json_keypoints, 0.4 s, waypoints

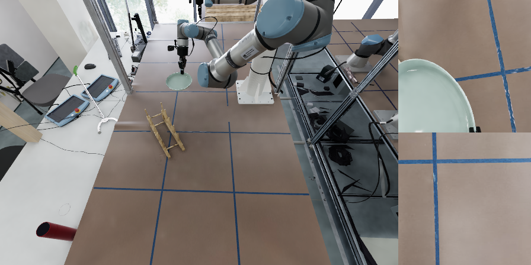R 427 -888 192, -5 -4 -100, -1 -100 4, 88. L 538 3 194, 8 42 -91, -16 -89 -42, 3. Camera 360 1110 1013, 4 -57 -82, -100 -3 -3
{"right": {"points": [434.1, -883.7, 311.9, 427.9, -834.3, 190.2, 427.1, -941.8, 194.2]}, "left": {"points": [528.5, -46.9, 303.0, 536.4, -7.3, 189.4, 540.2, 13.5, 199.3]}}

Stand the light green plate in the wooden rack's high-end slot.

{"left": {"points": [597.4, 103.0, 425.7, 611.1, 99.8, 306.1, 610.9, 119.8, 307.2]}}
